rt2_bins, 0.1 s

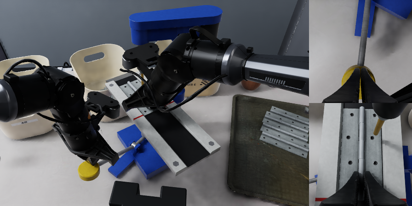R 327 -13 192, 47 25 -85, 48 -88 1, 7. L 228 121 122, 10 -8 -99, -61 -80 0, 0. Camera -116 6 597, 73 -5 -68, -7 -100 0

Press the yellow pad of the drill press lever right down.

0 128 128 128 128 128 128 255 128 128 128 128 128 128 255
